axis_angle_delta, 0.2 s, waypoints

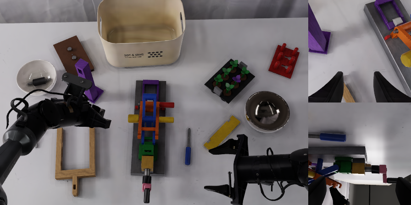R 249 -156 102, 19 76 -62, -98 21 -4, 84. L 413 137 111, 45 -36 -82, -47 -87 13, 35. Camera -3 -4 968, 45 -1 -89, -3 -100 0

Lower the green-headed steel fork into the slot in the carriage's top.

right position: 0.0 0.0 0.0; rotation: -0.43 -0.36 0.83 0.9; gripper: 8.5
left position: 2.8 5.1 -2.5; rotation: 0.06 -0.60 0.80 2.7; gripper: 3.5
